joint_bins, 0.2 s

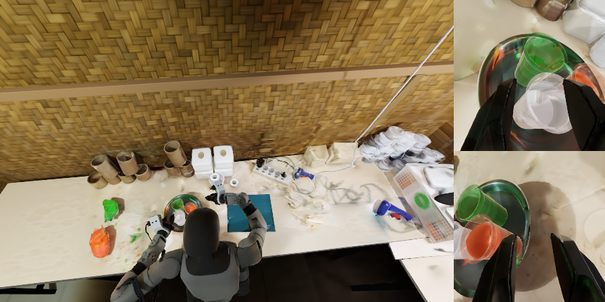R joints -55 -28 20 2 84 60 -11, 323 20 121, 39 73 -56, 50 -68 -54, 27. L joints 44 66 17 -47 -87 -4 20, 225 223 129, 88 -9 -46, 10 -92 38, 39. Camera -115 -58 1088, 61 -4 -79, -7 -100 -1

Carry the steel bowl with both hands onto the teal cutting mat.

125 133 130 133 127 126 126 81 130 124 123 126 124 117 132 101
